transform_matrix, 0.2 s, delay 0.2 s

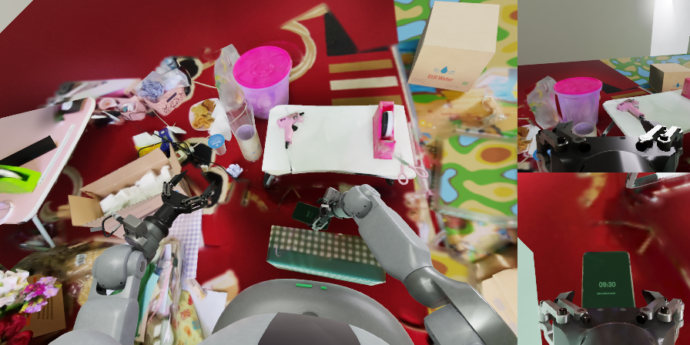R 475 28 22, 13 49 -86, 96 -26 0, 97. L 416 342 398, 93 -25 -27, -27 -96 -1, 97. Camera 118 4 1013, 46 23 -86, 17 -97 -17
right matrix: 0.227 0.965 0.132 0.475 0.830 -0.263 0.491 0.028 0.509 -0.002 -0.861 0.022; gripper: 0.097
left matrix: 0.254 -0.266 0.930 0.416 -0.081 -0.964 -0.254 0.342 0.964 -0.011 -0.267 0.398; gripper: 0.097

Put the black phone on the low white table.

right matrix: 0.217 0.968 0.128 0.474 0.837 -0.252 0.486 0.026 0.503 0.002 -0.865 0.010
